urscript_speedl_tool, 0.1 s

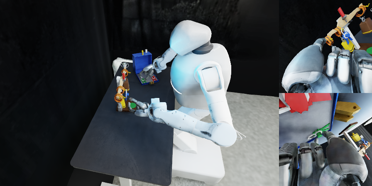R 39 941 1242, -33 87 -37, 74 -1 -67, 27, tips -54 -75 197, -49 -108 197, -27 -76 98, -7 -80 92, 11 -87 83. L -53 725 720, -61 -25 75, -17 97 19, 38, tips -50 73 198, -49 120 198, -22 76 100, -3 78 94, 16 85 83. Camera 973, 0 67 74, 100 0 0

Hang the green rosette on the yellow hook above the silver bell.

speedl(in_tool([0.010, 0.000, 0.029, 0.00, 0.00, 0.00]), a=5) # right
rq_move(184) # right
set_thumb([0.000, 0.000, 0.000]) # right
set_index([0.000, 0.000, 0.000]) # right
set_middle([0.000, 0.000, 0.000]) # right
set_ring([0.000, 0.000, 0.000]) # right
set_little([0.000, 0.000, 0.000]) # right
speedl(in_tool([0.000, 0.000, 0.000, 0.00, 0.00, 0.00]), a=5) # left
rq_move(148) # left
set_thumb([0.000, 0.000, 0.000]) # left
set_index([0.000, 0.000, 0.000]) # left
set_middle([0.000, 0.000, 0.000]) # left
set_ring([0.000, 0.000, 0.000]) # left
set_little([0.000, 0.000, 0.000]) # left
